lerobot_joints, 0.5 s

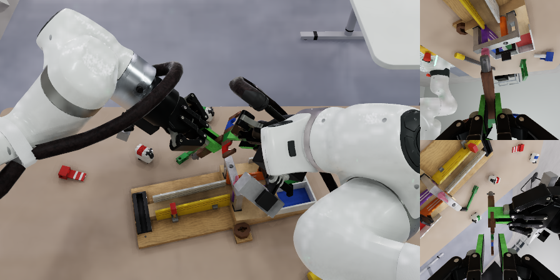R joints 28 -22 16 -144 15 171 -124, 438 -15 268, 56 49 -67, 15 73 66, 24. L joints -16 -2 -7 -118 -54 115 -76, 466 33 220, -15 -73 -67, 99 -17 -4, 14. Camera -13 47 836, 62 -1 -79, -2 -100 0
{"right_j1.pos": 27.7, "right_j2.pos": -21.5, "right_j3.pos": 15.7, "right_j4.pos": -143.9, "right_j5.pos": 15.1, "right_j6.pos": 171.3, "right_j7.pos": -124.5, "right_grip.pos": 28, "left_j1.pos": -15.7, "left_j2.pos": -2.0, "left_j3.pos": -6.8, "left_j4.pos": -117.6, "left_j5.pos": -53.7, "left_j6.pos": 115.2, "left_j7.pos": -76.1, "left_grip.pos": 16}

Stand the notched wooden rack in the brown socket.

{"right_j1.pos": 24.9, "right_j2.pos": -16.9, "right_j3.pos": 18.4, "right_j4.pos": -142.0, "right_j5.pos": 12.9, "right_j6.pos": 174.6, "right_j7.pos": -122.5, "right_grip.pos": 28, "left_j1.pos": -15.7, "left_j2.pos": -2.0, "left_j3.pos": -6.8, "left_j4.pos": -117.6, "left_j5.pos": -53.7, "left_j6.pos": 115.2, "left_j7.pos": -76.1, "left_grip.pos": 0}
